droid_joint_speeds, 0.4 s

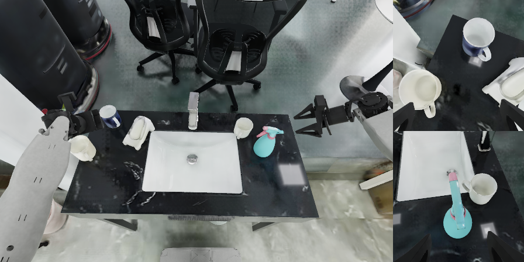R joints -14 -52 17 87 -14 -9 76, 558 -328 233, 11 75 -65, 99 -15 0, 59. L joints -4 37 3 -110 84 54 -59, 549 446 223, 55 21 -81, 37 -93 1, 89. Torso joints -102. Base. Head 0 58. Camera 158 59 814, 53 -2 -85, 0 -100 2

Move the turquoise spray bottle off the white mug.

[0.00, 0.01, 0.01, -0.01, 0.02, 0.00, 0.01, 0.33, 0.00, 0.00, 0.00, 0.00, 0.00, 0.00, 0.00, 0.01, 0.000, 0.000, 0.000, 0.000, 0.00, 0.00]
